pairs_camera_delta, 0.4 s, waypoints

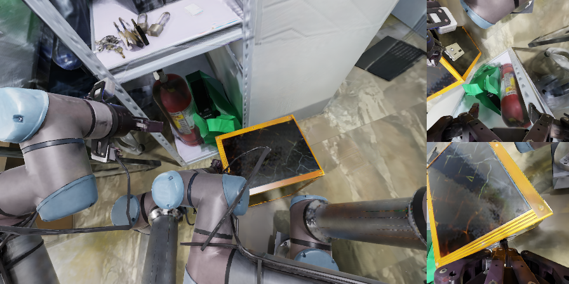R 31 124 662, 41 8 91, -17 99 -1, 0. L -192 -57 547, 26 -7 96, -95 -21 25, 88. Camera 1048, -14 -42 -90

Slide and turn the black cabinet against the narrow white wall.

R: position x=+9 y=+0 z=-1 rotation rx=-0.4 ry=+0.4 rz=+0.4
